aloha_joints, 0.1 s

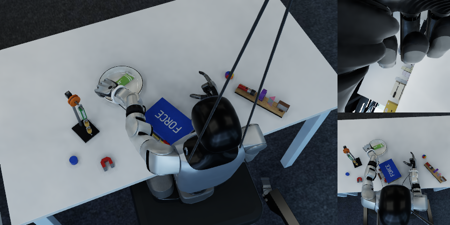R joints -3 -7 4 26 -19 -19 -13, 368 -100 68, 51 84 19, 79 -54 29, 84, tips -30 46 135, -27 149 126, -32 75 77, -47 78 73, -57 80 60. L joints -49 17 -27 59 38 41 -6, 453 227 52, 36 -20 -91, 77 61 17, 27, tips 13 76 132, 11 117 130, 14 82 77, 29 84 75, 42 84 66. Camera -418 243 1305, 49 -14 -86, -28 -96 0
[-0.859, 0.294, -0.463, 1.034, 0.655, 0.719, -0.096, 0.32, 0.013, 0.076, 0.132, 0.011, 0.117, 0.130, 0.014, 0.082, 0.077, 0.029, 0.084, 0.075, 0.042, 0.084, 0.066, -0.046, -0.124, 0.065, 0.446, -0.333, -0.340, -0.226, 1.00, -0.030, 0.046, 0.135, -0.027, 0.149, 0.126, -0.032, 0.075, 0.077, -0.047, 0.078, 0.073, -0.057, 0.080, 0.060]

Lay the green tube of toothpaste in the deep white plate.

[-0.859, 0.297, -0.464, 1.025, 0.657, 0.722, -0.107, 0.00, 0.013, 0.076, 0.132, 0.011, 0.117, 0.130, 0.014, 0.082, 0.077, 0.029, 0.084, 0.075, 0.042, 0.084, 0.066, -0.046, -0.124, 0.065, 0.446, -0.333, -0.340, -0.226, 1.00, -0.030, 0.046, 0.135, -0.027, 0.149, 0.126, -0.032, 0.075, 0.077, -0.047, 0.078, 0.073, -0.057, 0.080, 0.060]
